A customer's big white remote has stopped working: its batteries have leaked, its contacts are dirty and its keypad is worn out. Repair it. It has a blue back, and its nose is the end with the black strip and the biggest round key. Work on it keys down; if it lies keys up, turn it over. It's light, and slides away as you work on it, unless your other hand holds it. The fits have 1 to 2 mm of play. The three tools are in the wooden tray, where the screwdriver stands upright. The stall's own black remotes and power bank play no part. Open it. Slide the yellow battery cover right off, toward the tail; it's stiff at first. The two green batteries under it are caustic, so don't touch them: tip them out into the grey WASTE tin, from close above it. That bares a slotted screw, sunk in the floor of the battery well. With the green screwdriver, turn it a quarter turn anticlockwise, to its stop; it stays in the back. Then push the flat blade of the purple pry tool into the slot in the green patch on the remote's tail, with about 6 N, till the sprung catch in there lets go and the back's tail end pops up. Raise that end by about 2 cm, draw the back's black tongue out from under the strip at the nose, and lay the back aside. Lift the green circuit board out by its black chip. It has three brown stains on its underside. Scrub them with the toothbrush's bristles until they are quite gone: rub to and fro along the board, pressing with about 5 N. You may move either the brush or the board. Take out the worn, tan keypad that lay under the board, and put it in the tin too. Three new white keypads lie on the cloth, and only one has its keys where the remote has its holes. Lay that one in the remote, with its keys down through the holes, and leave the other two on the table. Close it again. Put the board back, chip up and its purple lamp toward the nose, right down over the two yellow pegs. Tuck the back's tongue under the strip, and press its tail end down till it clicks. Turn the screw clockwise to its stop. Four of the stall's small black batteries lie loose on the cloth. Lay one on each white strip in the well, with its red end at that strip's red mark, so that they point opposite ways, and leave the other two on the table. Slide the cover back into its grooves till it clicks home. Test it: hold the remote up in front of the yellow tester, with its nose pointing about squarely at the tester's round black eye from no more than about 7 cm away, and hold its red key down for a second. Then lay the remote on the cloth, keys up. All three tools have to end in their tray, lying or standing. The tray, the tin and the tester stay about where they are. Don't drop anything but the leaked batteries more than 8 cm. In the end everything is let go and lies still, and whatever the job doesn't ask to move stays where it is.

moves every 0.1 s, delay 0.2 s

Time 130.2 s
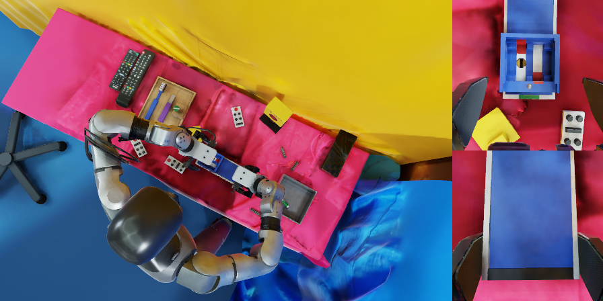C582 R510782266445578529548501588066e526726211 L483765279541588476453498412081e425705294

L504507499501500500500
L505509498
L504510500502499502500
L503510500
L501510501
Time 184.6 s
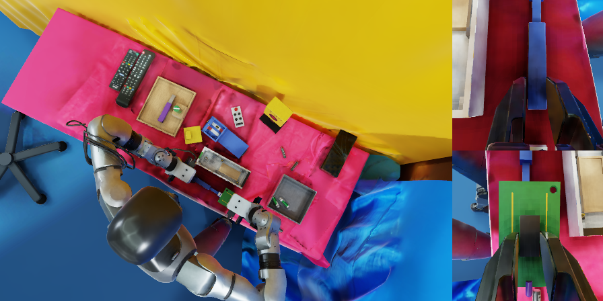C582 R507772244448580530552502585015e527716188 L474783262559571463448498415016e420713293

hold
R500502499
R499503499
R499504499500500499490
R498505499501500498490
R497505498
R496505498
R497505498500501500490
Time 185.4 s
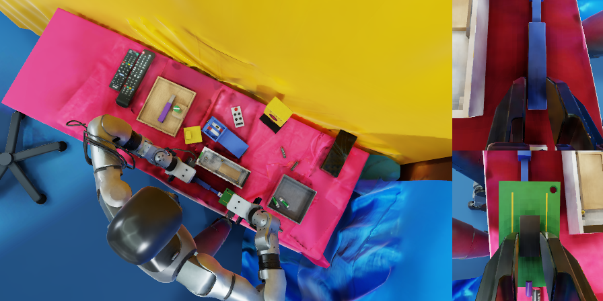C582 R507773244450581531553500585015e527716187 L474783262559571463448498415016e420713293

R496506498
R495506497500501500490
R496505498501500499490
R496505498
R497505499
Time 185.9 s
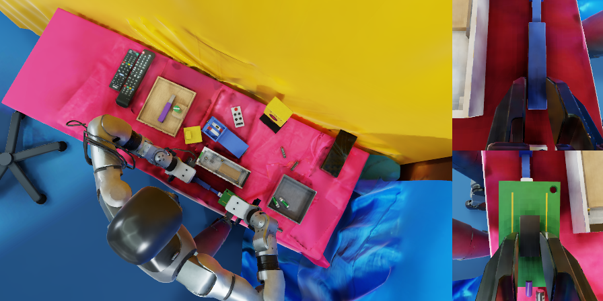C582 R506775243451581532554499584015e527717186 L474783262559571463448498415016e420713293

R497505500
R497506500
R497506500
R497506500
R497506500
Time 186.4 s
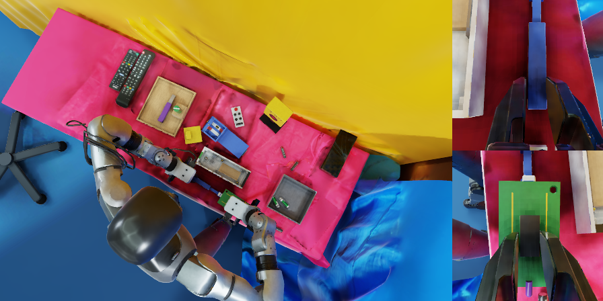C582 R506777243452581533554498584015e526717186 L474783262559571463448498415016e420713293

R497505500
R497505500
R497505500
R497506500
R497506500
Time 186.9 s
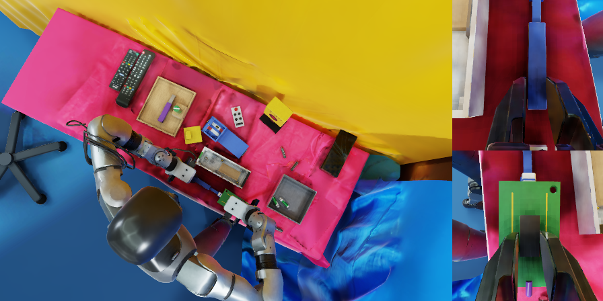C582 R506778243452581533554498584015e526719187 L474783262559571463448498415016e420713293

R497506500
R500500500
R500500500500500500490
hold
hold
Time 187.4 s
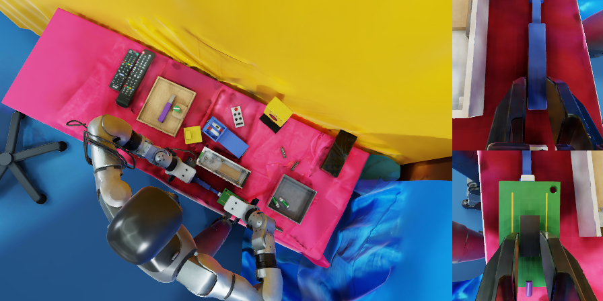C582 R506779244452581533553497584015e526719187 L474783262559571463448498415016e420713293

hold
R498501499
R497502498
R496502497498500501490
R496503496
R492503496
R488502497
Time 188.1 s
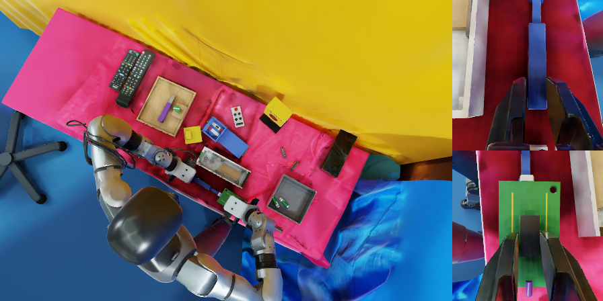C582 R506779244452581534554497584015e526719187 L474783262559571463448498415016e420713293

R483502500
R481501502
R480501503498499502490
R481501503498499502490
R484501503
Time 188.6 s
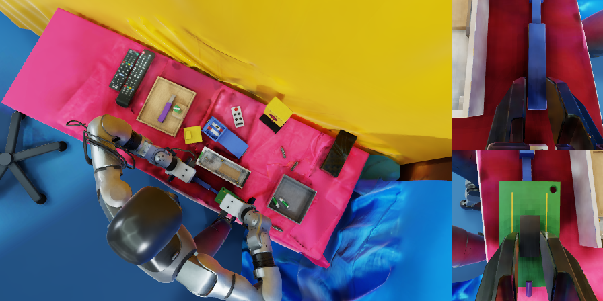C582 R502779245453582534555497584015e526720188 L474783262559571463448498415016e420713293

R485501504
R485501503
R486502502500499503490
R487502502
R488502502
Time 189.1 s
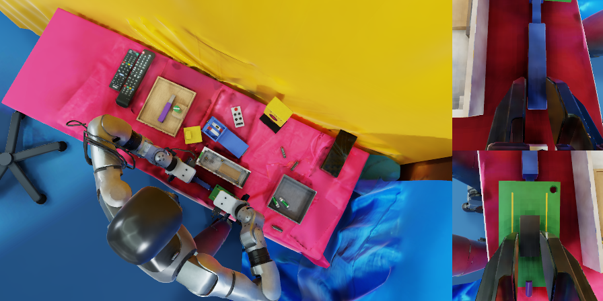C582 R498778247453582533555497584015e526722190 L474783262559571463448498415016e420713293

R488502501
R489502501
R488502501
R487502501
R487502501
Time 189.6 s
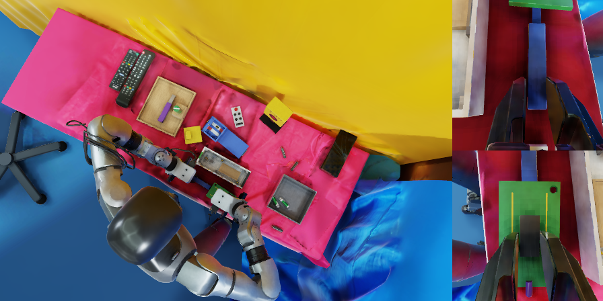C582 R496778249453582533555497584015e526724191 L474783262559571463448498415016e420713293

R487501501
R488501500
R488502500499498502490
R488502500499498502490
R487502500499498502490
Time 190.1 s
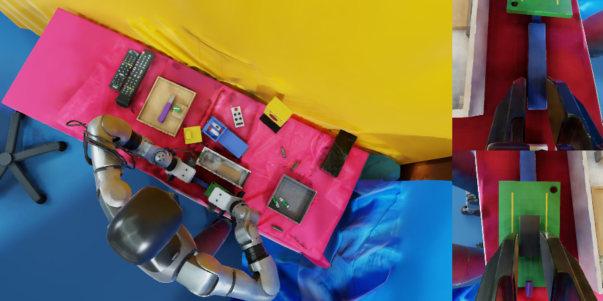C582 R495778250454582534555497583015e526725193 L474783262559571463448498415016e420713293

R488502499498499502490
R488502499498499502490
R488502499499499502490
R490502499499498503490
R491502498499498503490
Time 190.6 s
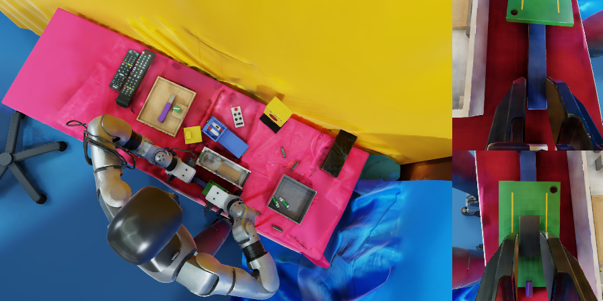C582 R493777251454582534555497584015e525726194 L474783262559571463448498415016e420713293

R492502498499498503490
R492502498
R492502498
R492502497
R492502497
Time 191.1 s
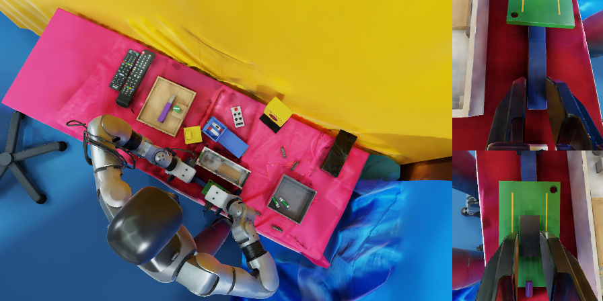C582 R492777251453582533554497584015e525726194 L474783262559571463448498415016e420713293

R492502498
R498503495
R503504492
R508505490
R512505490
R514506490497501500490
R516506490497501500490
R517506489
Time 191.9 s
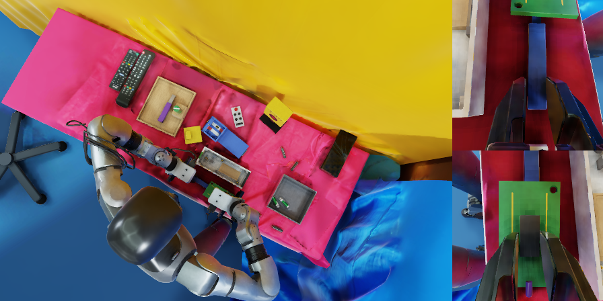C582 R495777249451580534552496585015e526724192 L474783262559571463448498415016e420713293

R516506490
R516506490
R517506490
R518506490
R517506490
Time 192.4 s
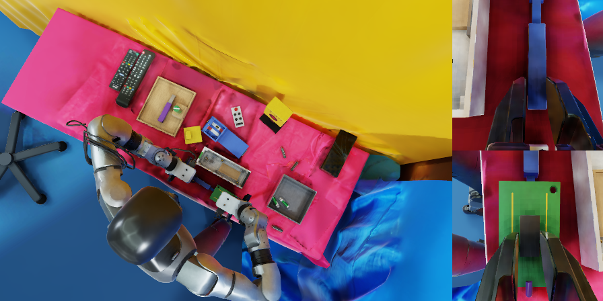C582 R500778246450580533552497585015e526722189 L474783262559571463448498414016e420713293

R507504492
R498503495
R490502499
R486502502
R482502504
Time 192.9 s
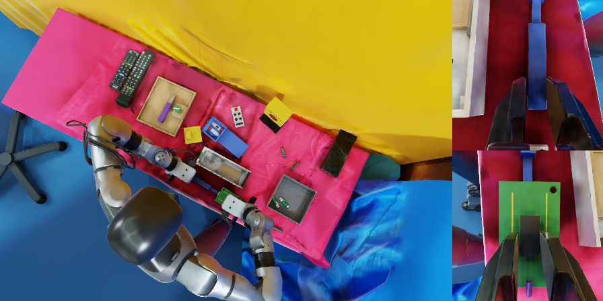C582 R504779245452581533554497584015e526720188 L474783262559571463448498414016e420713293

R481502505
R481502505
R481502505
R480502505
R479501505
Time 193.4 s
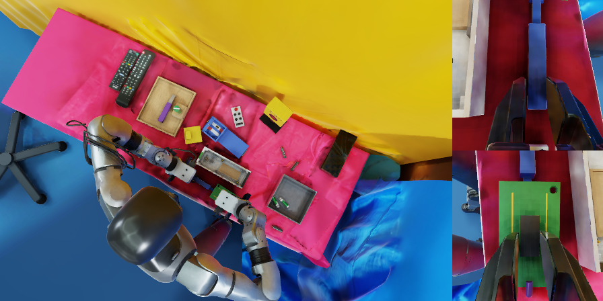C582 R499778248452581533554497584015e526722191 L474783262559571463448498414016e420713293

R479501505
R479502505
R489503499498499502490
R500504493497499502490
R508505489497499503490
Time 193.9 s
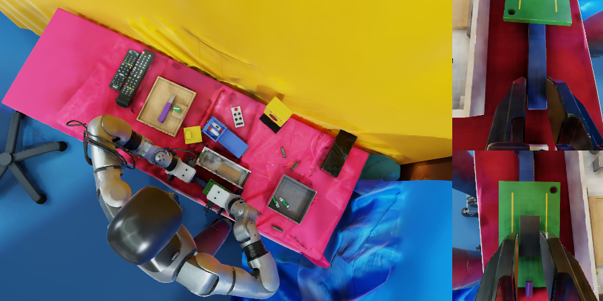C582 R493777252452581533554497584015e526725194 L474783262559571463448498414016e420713293

R512506488496500502490
R514506489496501501490
R515506489495501501490
R516506489495501501490
R516506489496501501490
